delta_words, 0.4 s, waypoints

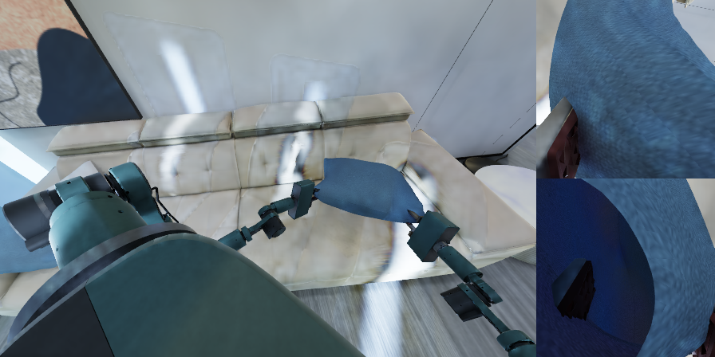R 484 636 357, -5 32 94, -14 93 -33, 31. L 176 637 479, 80 33 51, 16 -92 35, 32. Base. Head 40 49. Camera 1015, -5 74 67, 100 7 0

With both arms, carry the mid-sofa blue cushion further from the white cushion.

R right 2 up 1 away 1 tipleft 1 open 39 L right 2 tipaway 0 close 32 B500500500
